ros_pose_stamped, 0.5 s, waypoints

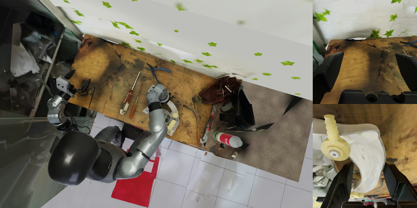R 319 -194 27, -12 -26 -96, 94 -33 -3, 43. L 292 229 166, 94 -20 -28, -20 -98 3, 82. Camera 229 -167 940, 7 2 -100, 32 -95 0
right_pose: {position: {x: 0.3190, y: -0.1936, z: 0.0270}, orientation: {x: 0.805, y: 0.575, z: -0.123, w: 0.072}}
right_gripper: {position: 0.0429}
left_pose: {position: {x: 0.2916, y: 0.2291, z: 0.1664}, orientation: {x: 0.797, y: -0.070, z: 0.595, w: 0.073}}
left_gripper: {position: 0.0818}

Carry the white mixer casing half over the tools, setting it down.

right_pose: {position: {x: 0.3207, y: -0.2000, z: 0.0285}, orientation: {x: 0.803, y: 0.570, z: -0.150, w: 0.094}}
right_gripper: {position: 0.0436}
